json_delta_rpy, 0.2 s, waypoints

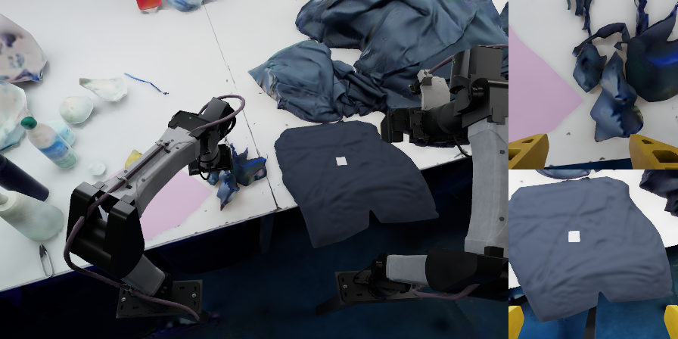R 276 -318 308, 46 2 -89, 0 -100 -2, 94. L 308 139 142, 26 3 -96, 11 -99 0, 54. Camera -105 46 849, 49 -3 -87, -5 -100 0

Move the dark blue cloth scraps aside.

{"left": {"position": {"x": 7.3, "y": -17.1, "z": -15.1}, "rotation": {"roll": 0.0, "pitch": 0.1, "yaw": 2.4}}}
